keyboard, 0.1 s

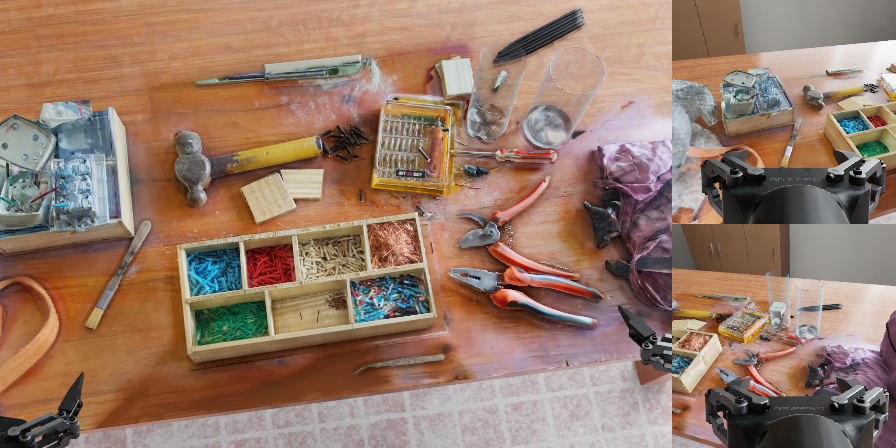R 351 829 241, -33 57 75, 92 2 38, 102. L -314 828 156, 12 57 81, 99 -1 -13, 102. Camera 986, 0 93 36, 100 0 0

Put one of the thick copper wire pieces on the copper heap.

R> a9 f3 w1 k2 e1 x8
